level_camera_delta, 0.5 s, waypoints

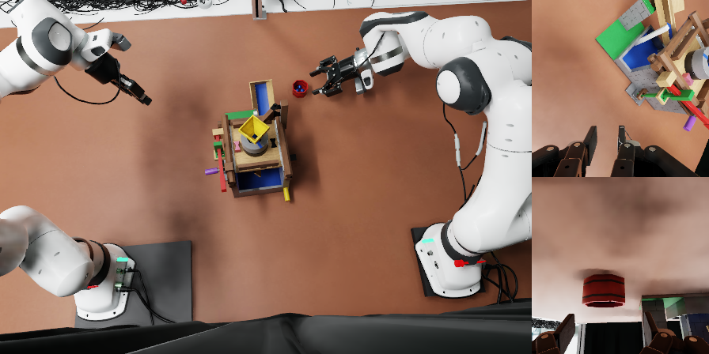R 155 1112 776, -85 52 -6, 6 -1 -100, 75. L -360 897 575, 51 84 -17, 67 -51 -54, 27. Camera 1171, -1 94 35, 100 1 0

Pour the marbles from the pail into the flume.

R501505511502499502499 L500500500500500500499
